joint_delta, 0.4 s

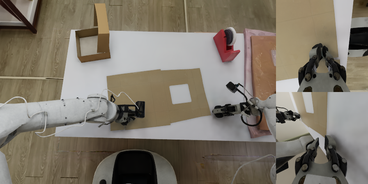R joints -23 -34 -3 -36 58 -41 88, 380 -391 30, -1 81 -59, 6 -58 -81, 18. L joints -5 -65 37 -94 20 -14 -16, 354 6 22, 0 -53 -85, -100 1 -1, 0. Camera 231 -21 881, 28 0 -96, 0 -100 0

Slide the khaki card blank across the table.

R552471334542622453500501
